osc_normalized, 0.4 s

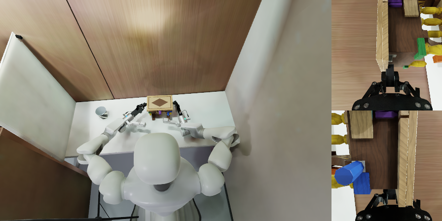R 630 -132 148, 97 23 0, 0 0 100, 14. L 635 110 148, 68 -74 0, 0 0 -100, 14. Camera -136 -29 1298, 52 -2 -85, -7 -100 -3

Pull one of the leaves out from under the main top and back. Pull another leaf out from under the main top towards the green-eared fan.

[-0.003, -0.200, 0.017, 0.000, 0.000, 0.000, 1.00, 0.006, 0.193, 0.016, 0.000, 0.000, 0.000, 1.00]
